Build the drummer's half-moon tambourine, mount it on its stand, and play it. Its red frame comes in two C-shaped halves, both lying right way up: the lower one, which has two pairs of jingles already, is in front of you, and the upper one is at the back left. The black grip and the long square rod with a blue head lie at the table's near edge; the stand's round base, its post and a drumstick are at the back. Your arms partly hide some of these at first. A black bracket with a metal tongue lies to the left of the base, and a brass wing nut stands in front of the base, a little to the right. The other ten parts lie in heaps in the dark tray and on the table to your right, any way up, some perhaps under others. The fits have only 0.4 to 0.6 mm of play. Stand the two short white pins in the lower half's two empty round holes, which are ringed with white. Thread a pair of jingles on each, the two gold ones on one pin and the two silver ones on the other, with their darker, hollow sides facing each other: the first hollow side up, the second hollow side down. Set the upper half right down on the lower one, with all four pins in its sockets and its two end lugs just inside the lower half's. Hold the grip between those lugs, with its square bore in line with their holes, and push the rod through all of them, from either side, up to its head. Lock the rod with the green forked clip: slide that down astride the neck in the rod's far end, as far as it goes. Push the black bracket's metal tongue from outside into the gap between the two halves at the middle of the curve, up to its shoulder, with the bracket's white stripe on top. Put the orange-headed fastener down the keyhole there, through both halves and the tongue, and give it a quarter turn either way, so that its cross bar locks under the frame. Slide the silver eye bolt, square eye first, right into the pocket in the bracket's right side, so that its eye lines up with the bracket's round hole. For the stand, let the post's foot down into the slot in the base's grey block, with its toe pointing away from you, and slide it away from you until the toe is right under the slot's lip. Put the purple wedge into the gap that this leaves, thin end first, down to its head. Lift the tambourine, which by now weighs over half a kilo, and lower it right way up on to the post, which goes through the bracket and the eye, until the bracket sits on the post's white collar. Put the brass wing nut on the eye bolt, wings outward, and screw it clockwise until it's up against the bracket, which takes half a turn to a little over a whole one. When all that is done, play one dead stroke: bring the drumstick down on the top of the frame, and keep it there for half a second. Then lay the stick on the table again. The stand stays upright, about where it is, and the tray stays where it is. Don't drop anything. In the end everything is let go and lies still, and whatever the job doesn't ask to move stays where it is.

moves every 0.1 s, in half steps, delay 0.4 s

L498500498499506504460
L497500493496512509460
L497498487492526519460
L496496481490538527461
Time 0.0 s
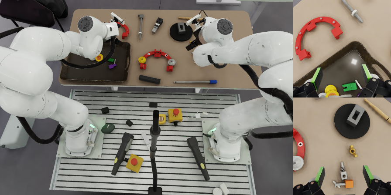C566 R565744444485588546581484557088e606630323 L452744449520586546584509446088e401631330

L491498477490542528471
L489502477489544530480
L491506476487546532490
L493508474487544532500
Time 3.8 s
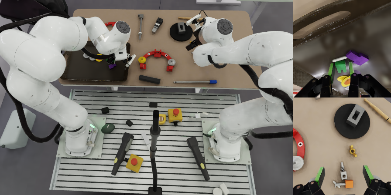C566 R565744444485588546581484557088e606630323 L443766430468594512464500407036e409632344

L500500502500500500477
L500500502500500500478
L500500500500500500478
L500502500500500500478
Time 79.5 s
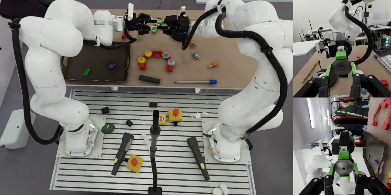C566 R510719456400493504493600501045e604643369 L513718455600500495495500400045e415642371

L502500500500500500516
L502500500500500500516
L500500500500498500510
hold
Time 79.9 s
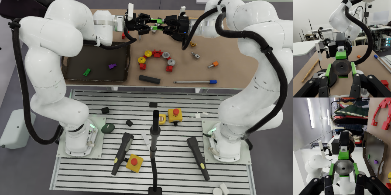C566 R510719456400493504493600501045e604643369 L513718455600500495495500400045e415642371

hold
hold
hold
R508500500 L489500502
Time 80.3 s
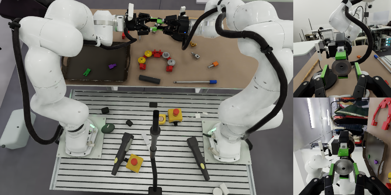C566 R510719456400493504493600501045e604643369 L513718455600500496496500400061e415642371

R518502500 L479500502
R528502496505494495490 L453500498499504504500
R531502490511488488490 L436498494498508508500
R521502488520476476490 L425494488493516525500
R510502484526466467490 L427494478490524539500
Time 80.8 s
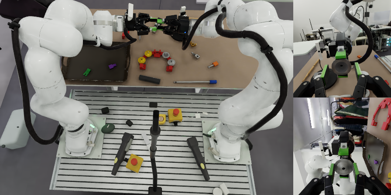C566 R511719456400493504493600501045e604643369 L512718456600500496496500400061e415642370

R505506487528462463490 L425492476492528547500
R505510487530464466490 L417500476491526549500
R510516484530464467490 L407510474493520554500
R510520484531464470490 L404508473496516554500
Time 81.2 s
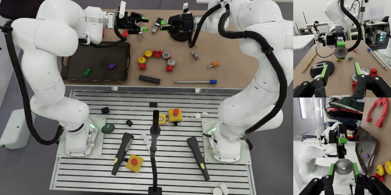C566 R516720454401506491505599513045e605642368 L499718454599512488489496401061e411640368

R509520486531462470490 L400510468500512555500
R512522484533462470490 L396516469502510556500
R512522484533462472490 L396520471506506557500
R512524482532464474490 L396522471508502557500
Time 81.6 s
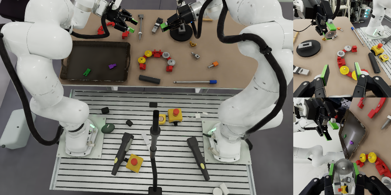C566 R517722451411535470522590539045e603642368 L481719449584546471476484404061e408637361

R514528485534462475490 L398526470514500556500
R512528484536462475490 L402528471517498555500
R512528484536462477490 L408530472521494554500
R512530482535462479490 L409532474524494552500
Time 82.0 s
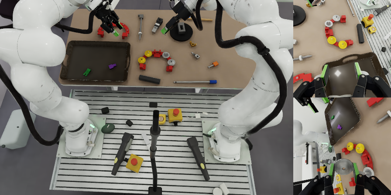C566 R519727447431560459524571566045e600643368 L459722443557576469478478405061e405634351

R514532483533460479490 L417534478526494549500
R512532484535460479490 L422534481527492547500
R511532486535460479490 L446526486521494533500
R513534486535460481490 L465516490516496522500
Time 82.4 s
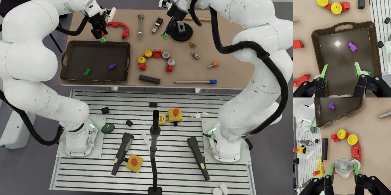C566 R522733444455581462511547587045e597641364 L439727438522596482488484402061e402631337

R513534488535458481490 L482504498506498510500
R512534490534458483490 L492502500
R511528488530464484490
R510524490527470487490
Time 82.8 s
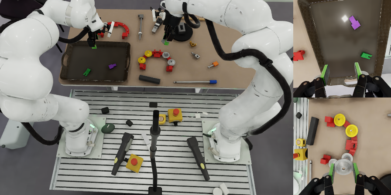C566 R524739441479594475487523596045e594638358 L426733434495600499495498400061e401631324

R507516495518480492490
R507512497511488494490
R504504501505496497490
hold
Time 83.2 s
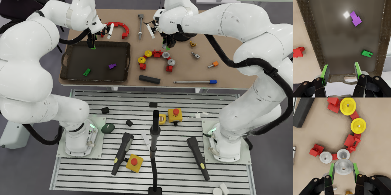C566 R525746439495600494460504592045e593636352 L425734434492600500495500400061e402632323

hold
hold
hold
hold
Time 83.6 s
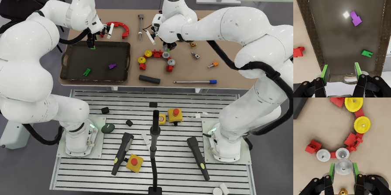C566 R526748439499600501453499588045e593635349 L425734434492600500495500400061e402632323

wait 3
R500508500
R500516500
R500538500
R500548502
R500538502
R497526503
R498522502
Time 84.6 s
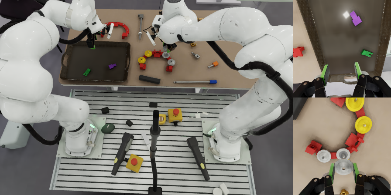C566 R526749438499600501453499589045e593635349 L424734434492600500495500400061e402632323

R500528502
R502520502
R500508502
R498508502
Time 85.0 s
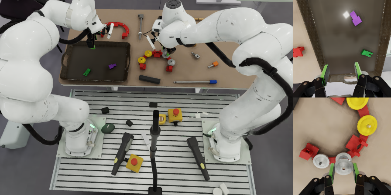C566 R526757438499600501453499589045e592637353 L424734434492600500495500400061e402632323

R500510502
R500512502
R502512502
R502514500
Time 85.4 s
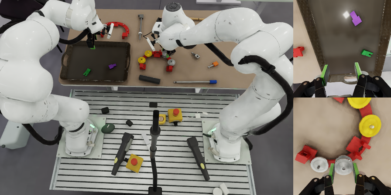C566 R526761438499600501453499589045e591637355 L424734434492600500495500400061e402632323

R502512502
R502506502
R500504502
hold
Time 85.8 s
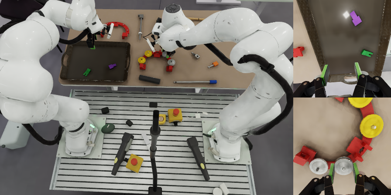C566 R526762438499600501453499589045e591638356 L424734434492600500495500400061e402632323

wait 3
R500502502500500500514
R500500502500500500508
R500500500500500500508
hold
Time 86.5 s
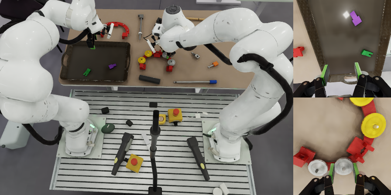C566 R527764438499600501453499589045e591638357 L424734434492600500495500400061e402632323

hold
hold
R500486500 L508500528498500498491
R500474500 L518500559495500497491
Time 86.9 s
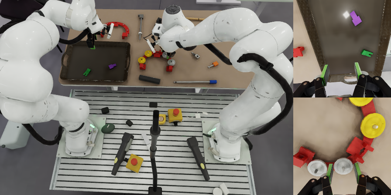C566 R527764438499600501453498589053e591638357 L424734434492600500495500400061e402632323

R513448497 L531510595491502496495
R524434493500500498500 L536516608491502496500
R562432487501500494500 L535520612491502494500
R588438480502498490500 L534522608491502494500
R607448480504498493500 L534528608493502496500
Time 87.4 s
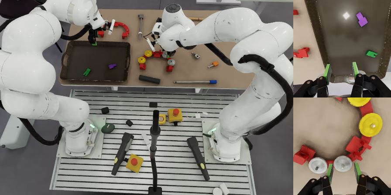C566 R527761439499600502454498589053e591637354 L427734442493600498495498400052e403632332

R605452480503500495500 L536532608493502496500
R607460478501500496500 L535536606493502496500
R609462480501500496500 L535540606493502496500
R611466479 L533546603492502498500
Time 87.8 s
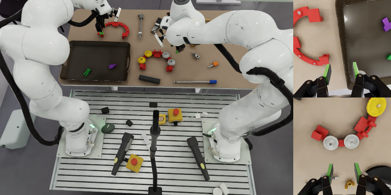C566 R538749437504600503453499588053e595633344 L433738463496600493494493400052e408635356

R609470477500500498500 L533548601492502498500
R611480477 L527540582492502498500
R613484479 L522532560495502497500
R592494483498498502500 L513508527
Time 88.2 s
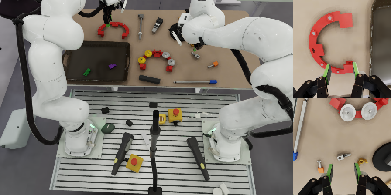C566 R565738433509600505454500589053e602630326 L440749488497599488492487401052e413651383

R570498487 L507496508
R528500494 L503492497
R507500497 L502496498
R494498499
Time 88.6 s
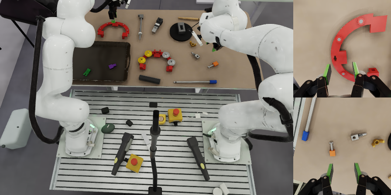C566 R588734429509599505454500589053e605630315 L445758503499599483491483402052e417669399

hold
hold
hold
hold
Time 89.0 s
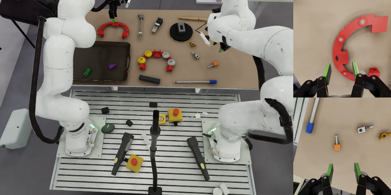C566 R595734428509600504453501588053e607631312 L445757503499599483491483402052e417670400

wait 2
L500512498
L500522498
L500530498
L500526500
L500520500
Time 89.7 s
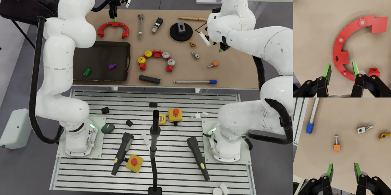C566 R594734428509600504453500588053e607631312 L446757503499599483490483402052e417670400

L500516500
L500514500
L500516500
L500516500
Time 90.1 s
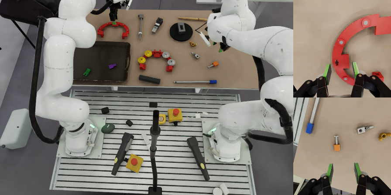C566 R594734428509600504453500588053e607631312 L445762502499599483490483402052e417671400

L500516500
L500510500
L500504500
hold
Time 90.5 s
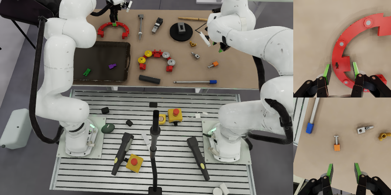C566 R594734428509600504453500588053e607631312 L445765502499599483490483402052e417671400

L500500500500500500460
L500500500500500500460
L500500500500500500460
L500500500500500500460
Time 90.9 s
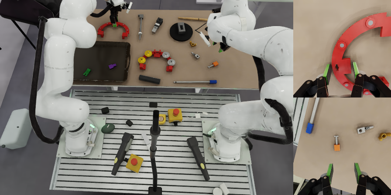C566 R594734428509600504453500588053e607631312 L445767502499599483490483402052e418672400

L500500500500500500460
L500500500500500500460
hold
hold
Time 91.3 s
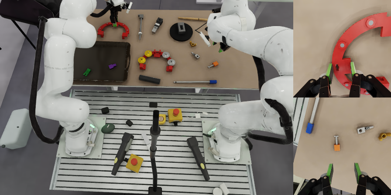C566 R594734428509600504453500588053e607631312 L445767502499599483490483402043e418672400

L500486500
L500472500
L513450486
L528440475502500502490
L554442450505500503490
L568452433507500504490
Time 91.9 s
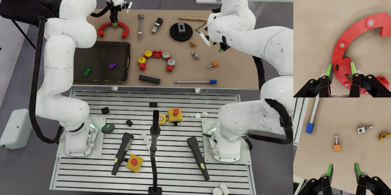C566 R594734428509600504453500588053e607631312 L445767502499599483490483402043e418672400

L576464422507500504490
L575472426505500503490
L577478429506500501490
L577482429506498499490
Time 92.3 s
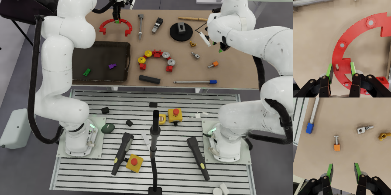C566 R594734428509600504453500588053e607631312 L454754496498599486490485402043e419663393

L576486424506498499490
L578490425506500501490
L580498425506500501490
L579502427506498499490
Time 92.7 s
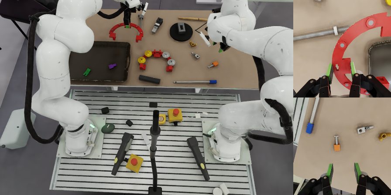C566 R594734428509600504453500588053e607631312 L469748482497599489490489401042e422653383

L577508427507498497490
L577510427507500497490
L579520427506500499490
L578528431507498497490
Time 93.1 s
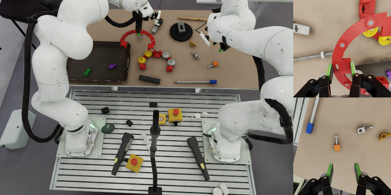C566 R594734428509600504453500588053e607631312 L489746463497600493490493401042e425646373

L560528448507498497490
L543524462
L517510485
L506504499
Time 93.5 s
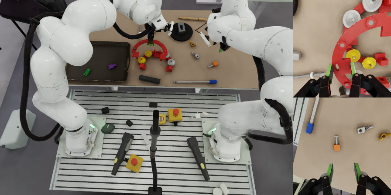C566 R594734428509600504453500588053e607631312 L506749447499600497490497401042e428644367

L499500506
hold
hold
hold
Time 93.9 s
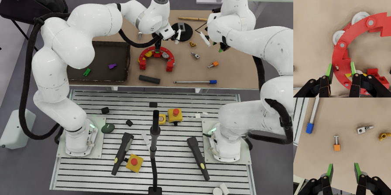C566 R594734428509600504453500588053e607631312 L514753440500600499491499400043e430644365

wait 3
L500502500
L500506500
L500510500
L500514500
L500512500
L500512500
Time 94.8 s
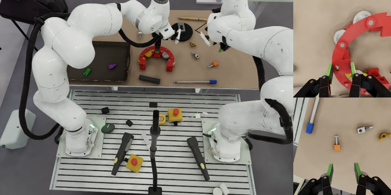C566 R594734428509600504453500588053e607631312 L514753441500600500491500400043e430644366

L498512500
L498516500
L498510500
L500508500
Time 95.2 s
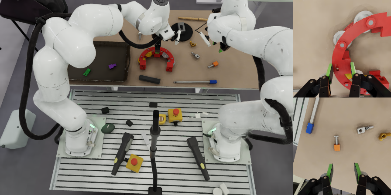C566 R594734428509600504453500588053e607631312 L514755441500600500491500400043e431645367

L498506500
L498508500
L500508500
L500506502
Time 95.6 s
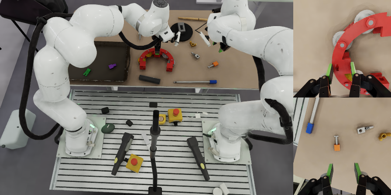C566 R594734428509600504453500588053e607631312 L514758441500600500491500400043e431645367

L500508502
L500506502
hold
hold
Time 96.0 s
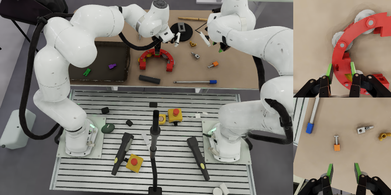C566 R594734428509600504453500588053e607631312 L514759440500600500491500400043e431646368

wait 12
L498504500500500500514
L498504500500500500508
L498504500500500500508
hold
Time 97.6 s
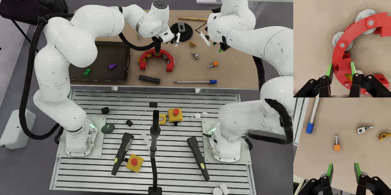C566 R594734428509600504453500588053e607631312 L514760441500600500491500400043e432646368

L500492498
L498494498
hold
hold
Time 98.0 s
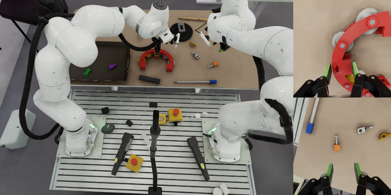C566 R594734428509600504453500588053e607631312 L514761441500600500491500400050e432646368

hold
R500502492496504507480 L500484498500500498492
R501504484491506514479 L499466496500500498492
R504508464482512527483 L482458459499506496494
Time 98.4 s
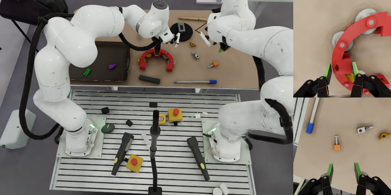C566 R594734428509600504453500588053e607631312 L513760441500600500491500400050e431646368

R503510449476518538492 L467462425498512491500
R502518441476520546500 L458478403497512487500
R503526437477520548500 L456488402499512487500
R503540431483522550500 L458504401499510487500
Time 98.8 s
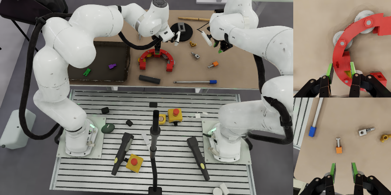C566 R595735425501600499457502590036e608631312 L513756439501600500490500400042e429644365

R505546431489524551500 L460512399499508485500
R502552433495526550500 L459522405497508485500
R499556438497528551500 L463530408497508485500
R498554451503526544500 L475526435499504487500
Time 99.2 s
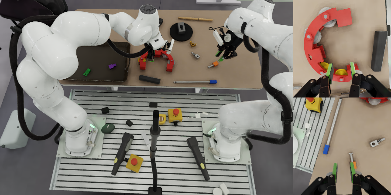C566 R595739412467593484471506595032e612631312 L505751420508600498481500402042e419635350

R499552457504526540500 L487516458500502490500
R498538473502518527500 L497504485
R501526484502510517500 L501502494
R500508498501504506500
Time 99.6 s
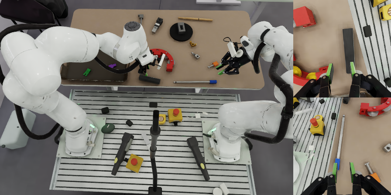C566 R595749398432573490489502599032e616632309 L497756401517598495476500403042e411632336

hold
hold
hold
hold
